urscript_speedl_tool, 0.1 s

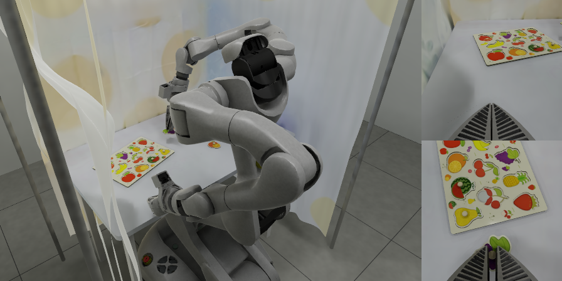R -192 817 1300, -26 94 -22, -65 -1 76, 10. L -211 834 844, -49 60 63, 79 0 62, 0. Base. Camera 895, 0 56 83, 100 0 0

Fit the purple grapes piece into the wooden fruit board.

speedl(in_tool([0.126, 0.023, 0.053, -0.02, 0.00, 0.17]), a=5) # right
rq_move(246) # right
speedl(in_tool([0.000, 0.000, 0.000, 0.00, 0.00, 0.00]), a=5) # left
rq_move(255) # left
set_base([0.000, 0.000, 0.00])
